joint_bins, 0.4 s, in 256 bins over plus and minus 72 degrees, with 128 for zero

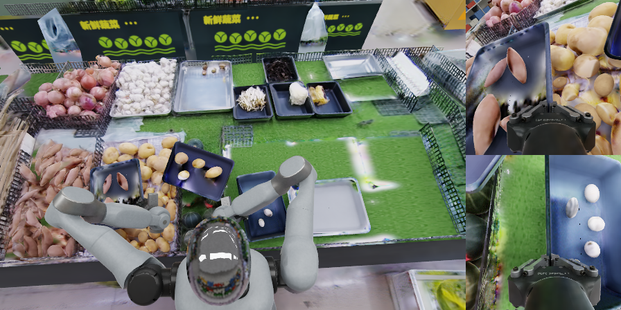R joints 22 78 -96 113 153 13 84, 343 -107 22, 30 -36 -88, 4 -92 39, 5. L joints 137 39 -48 -121 -117 -19 -70, 454 415 80, 61 48 -63, 24 -87 -44, 5. Camera -128 -30 1363, 53 -2 -85, -6 -100 -1

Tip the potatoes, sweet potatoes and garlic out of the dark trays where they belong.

135 114 126 134 123 119 119 0 117 121 133 131 127 136 138 0
